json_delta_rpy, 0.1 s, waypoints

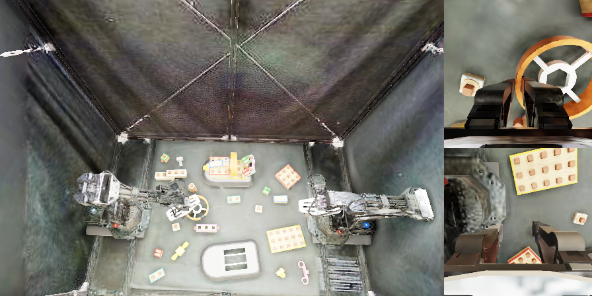R 2 -335 198, 0 0 -100, -1 100 0, 40. L 18 197 37, 0 2 -100, 59 -81 -2, 6. Camera -219 19 1228, 44 2 -90, 3 -100 0

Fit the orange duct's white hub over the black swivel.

{"right": {"position": {"x": -0.2, "y": 0.2, "z": 0.2}, "rotation": {"roll": -0.1, "pitch": 0.0, "yaw": -0.3}, "grip": 0.77}, "left": {"position": {"x": 10.3, "y": -9.7, "z": 25.0}, "rotation": {"roll": -1.4, "pitch": -0.2, "yaw": -9.1}, "grip": 0.00}}
